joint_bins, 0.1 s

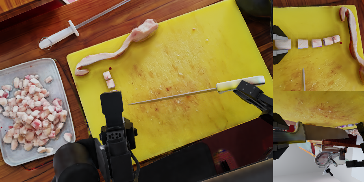R joints 52 -68 13 -114 60 7 -45, 242 -249 121, 78 62 -8, 1 12 99, 30. L joints 12 26 -32 -130 74 55 73, 244 75 35, 41 -5 -91, -12 -99 0, 20. Camera 163 45 836, 19 -5 -98, -25 -97 0

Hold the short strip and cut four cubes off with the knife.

128 128 128 128 127 128 128 0 128 128 128 128 128 128 128 49
